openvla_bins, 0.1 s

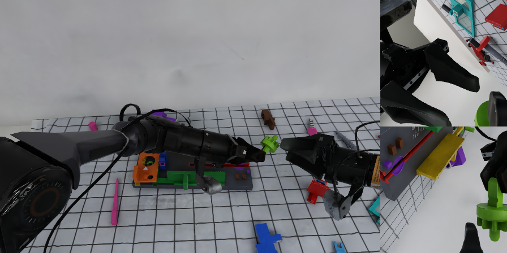R 203 50 476, -73 -18 66, -48 -56 -68, 46. L 142 63 499, 96 22 19, -20 3 98, 10. Camera 577, -4 -69 -72

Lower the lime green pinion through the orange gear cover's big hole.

129 128 127 128 128 128 118 128 128 128 127 128 128 0
